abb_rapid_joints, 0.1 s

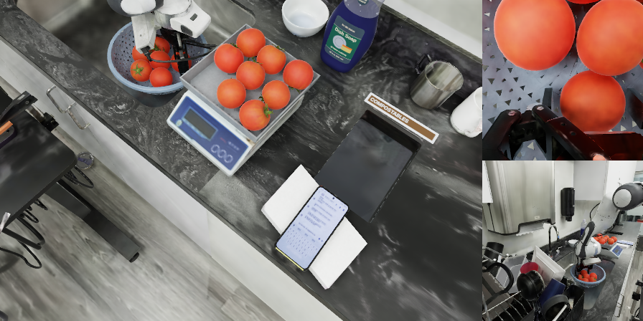R joints -10 59 -8 -102 20 160 3, 571 -206 -122, 0 0 -100, 61 79 0, 74. Camera 135 -717 672, 35 22 -91, 63 -78 6
MoveAbsJ [-10.3,59.1,-8.1,-101.8,20.1,159.7,2.7], vmax, fine, tool0;
g_MoveTo 74.2;

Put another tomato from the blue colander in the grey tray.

MoveAbsJ [-10.2,58.5,-8.1,-102.5,20.1,159.6,2.6], vmax, fine, tool0;
g_MoveTo 74.0;
